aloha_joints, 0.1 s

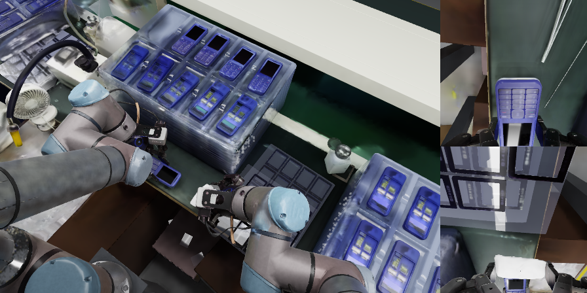R joints 110 -77 133 -160 -54 -67, 335 173 72, -2 63 -78, -100 -3 0, 68. L joints 101 -86 141 -141 -116 99, 334 342 34, 4 -44 -89, 100 7 2, 52. Camera 149 2 834, 38 27 -88, 56 -83 0
[1.771, -1.508, 2.454, -2.468, -2.025, 1.728, 0.59, 1.925, -1.343, 2.323, -2.792, -0.939, -1.164, 0.78]

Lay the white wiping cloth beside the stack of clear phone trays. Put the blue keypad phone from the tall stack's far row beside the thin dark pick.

[1.764, -1.458, 2.476, -2.545, -2.026, 1.721, 0.13, 1.925, -1.343, 2.323, -2.793, -0.939, -1.163, 0.32]
